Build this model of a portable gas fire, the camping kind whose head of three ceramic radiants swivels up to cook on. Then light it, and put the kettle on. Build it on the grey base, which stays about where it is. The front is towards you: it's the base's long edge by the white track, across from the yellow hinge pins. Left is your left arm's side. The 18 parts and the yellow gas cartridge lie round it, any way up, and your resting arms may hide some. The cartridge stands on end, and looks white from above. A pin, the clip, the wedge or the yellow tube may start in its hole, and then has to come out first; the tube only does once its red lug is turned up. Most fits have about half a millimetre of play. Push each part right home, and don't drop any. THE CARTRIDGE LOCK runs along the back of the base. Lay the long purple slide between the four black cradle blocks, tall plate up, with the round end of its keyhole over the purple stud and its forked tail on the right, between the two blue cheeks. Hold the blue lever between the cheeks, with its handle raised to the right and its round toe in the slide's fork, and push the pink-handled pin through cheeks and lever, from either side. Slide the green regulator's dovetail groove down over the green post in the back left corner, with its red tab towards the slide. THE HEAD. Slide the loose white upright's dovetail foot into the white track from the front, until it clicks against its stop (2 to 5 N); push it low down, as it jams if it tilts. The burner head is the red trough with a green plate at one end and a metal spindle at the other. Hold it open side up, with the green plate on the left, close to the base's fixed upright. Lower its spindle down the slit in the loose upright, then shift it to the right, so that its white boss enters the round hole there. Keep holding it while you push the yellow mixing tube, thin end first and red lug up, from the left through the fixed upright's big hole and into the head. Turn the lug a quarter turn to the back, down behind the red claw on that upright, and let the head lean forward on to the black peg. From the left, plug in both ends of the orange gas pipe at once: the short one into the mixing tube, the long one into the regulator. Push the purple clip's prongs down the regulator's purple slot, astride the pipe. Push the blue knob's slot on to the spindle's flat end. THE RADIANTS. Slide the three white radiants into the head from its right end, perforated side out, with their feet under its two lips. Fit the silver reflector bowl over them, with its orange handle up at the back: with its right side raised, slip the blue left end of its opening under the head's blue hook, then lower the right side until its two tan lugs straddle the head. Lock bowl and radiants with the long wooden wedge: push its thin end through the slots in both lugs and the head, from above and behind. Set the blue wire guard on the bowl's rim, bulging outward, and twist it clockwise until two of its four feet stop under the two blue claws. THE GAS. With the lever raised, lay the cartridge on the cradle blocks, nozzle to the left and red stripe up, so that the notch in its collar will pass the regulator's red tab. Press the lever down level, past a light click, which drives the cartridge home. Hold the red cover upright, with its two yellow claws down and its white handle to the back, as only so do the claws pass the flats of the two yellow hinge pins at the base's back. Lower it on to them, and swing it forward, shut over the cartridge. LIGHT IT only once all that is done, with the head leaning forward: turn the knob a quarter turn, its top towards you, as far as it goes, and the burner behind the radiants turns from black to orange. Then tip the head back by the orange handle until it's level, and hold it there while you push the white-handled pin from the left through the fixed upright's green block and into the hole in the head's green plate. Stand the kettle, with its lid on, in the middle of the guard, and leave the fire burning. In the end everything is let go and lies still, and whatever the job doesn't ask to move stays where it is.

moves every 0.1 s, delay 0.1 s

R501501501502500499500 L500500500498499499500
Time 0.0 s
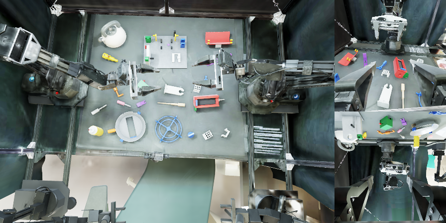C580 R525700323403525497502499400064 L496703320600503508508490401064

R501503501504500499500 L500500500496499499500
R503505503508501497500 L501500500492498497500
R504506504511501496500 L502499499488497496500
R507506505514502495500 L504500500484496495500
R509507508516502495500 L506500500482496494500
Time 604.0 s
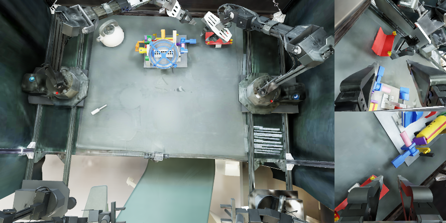C580 R546736384464592514424463554026 L532720394585552489527439426053

R511497494512482492500 L519518508499496500500
R512497494512482491500 L514513506
R513498494512482491500 L508507503
R513498494512481491500 L505504502
R513499494512481491500 L503502501
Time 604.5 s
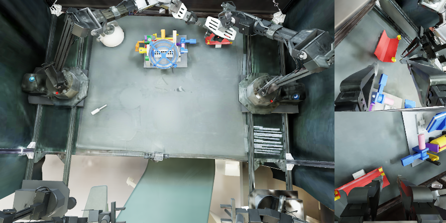C580 R551735382472594521409467527026 L538726397585551491530437428053

R513499494511481490500 L502503501
R513500494511481490500 L502502500
R513500494510482490500 L502502500
R513500495510482490500 L502502500
R513501495510481490500
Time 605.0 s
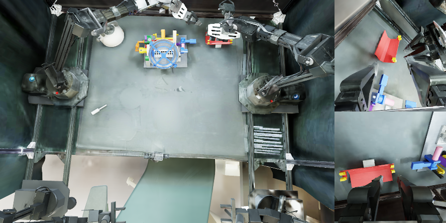C580 R557735381480594529402480497026 L538726397585551492530438428053

R513501494510481489500
R513501494510481489500
R512502495509481489500
R512503495509481489500
R512503495508481489500
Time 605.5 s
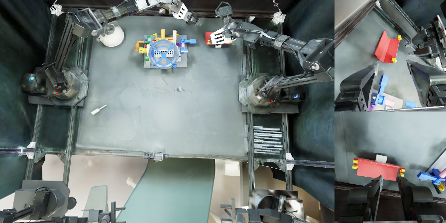C580 R562735380486592536405499468026 L538726397585551492530438428053

R510503495508481489500
R511503495508482488500
R510504495507482488500
R509504496507481488500
R509505496507482489500
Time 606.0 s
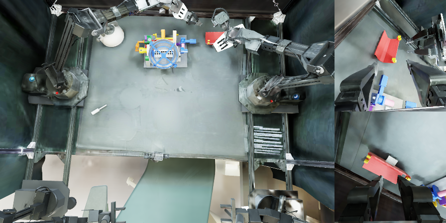C580 R567736379492590543419519445026 L538726397585551492530438428053

R509505496506482489500
R508505496506482488500
R508506496506482488500
R507506496506482488500
R507506496505482488500
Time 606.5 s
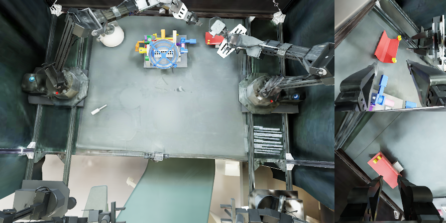C580 R571738378496587550441538429026 L538726397585551492530438428053

R506507496505482487500
R506507496505482487500
R505507497504481487500
R504508497504481486500
R504509497504482486500
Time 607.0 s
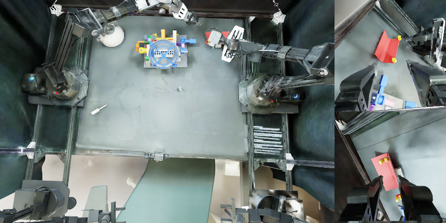C580 R573739378498583555471552420026 L538726397585551492530438428053

R503511496503483487500
R503510497502485488500
R503509497501489491500
R502508497500492493500
R502507496500495496500
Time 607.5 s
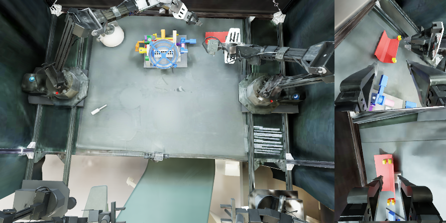C580 R574740379499581559496559419026 L538726397585551492530438428053

R502506496499497497500
R502506495
R502506496
R502506496
R502506496
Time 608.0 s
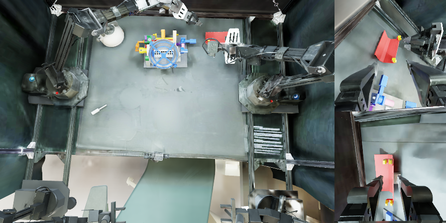C580 R574741379499581559500559419026 L538726397585551492530438428053

R501504496
R500502498
hold
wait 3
R501502501
R501504503
